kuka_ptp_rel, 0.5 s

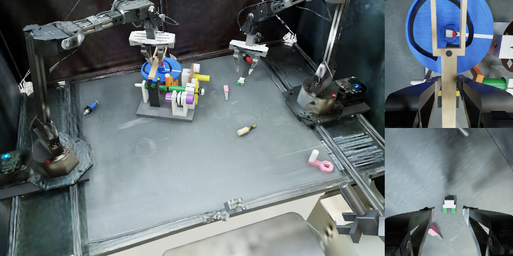R joints -63 5 33 16 58 58, 240 -276 47, -19 16 -97, -63 -77 -1, 42. L joints 30 15 -9 4 77 -37, 231 85 172, 10 -7 -99, -41 -91 2, 20. Camera -712 228 864, 64 -19 -74, -29 -96 0

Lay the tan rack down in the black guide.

L: PTP_REL {A1 -0.01, A2 0.15, A3 0.34, A4 -0.06, A5 -0.64, A6 -0.05}
L: GRIP(0.4)
